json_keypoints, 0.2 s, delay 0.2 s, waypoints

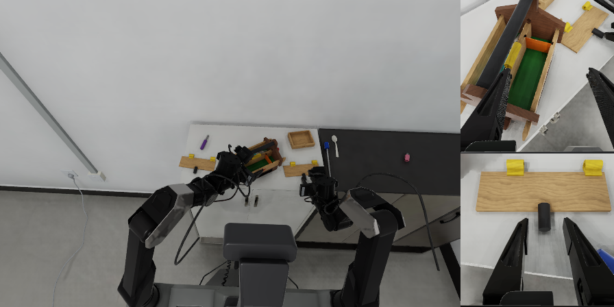R 411 -239 33, 86 10 -50, 11 -99 0, 34. L 398 -17 148, 65 -62 -44, -68 -73 1, 69. Camera -84 50 927, 56 2 -83, 3 -100 0
{"right": {"points": [307.3, -250.0, 92.4, 407.9, -211.9, 32.7, 413.8, -265.1, 32.8]}, "left": {"points": [319.8, 57.3, 200.6, 367.9, -49.1, 148.1, 428.7, 16.0, 147.5]}}

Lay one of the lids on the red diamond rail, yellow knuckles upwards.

{"right": {"points": [318.4, -248.8, 77.6, 418.9, -209.4, 18.4, 425.4, -263.5, 18.5]}, "left": {"points": [319.4, 58.1, 198.8, 367.6, -49.1, 147.7, 429.0, 16.5, 147.1]}}
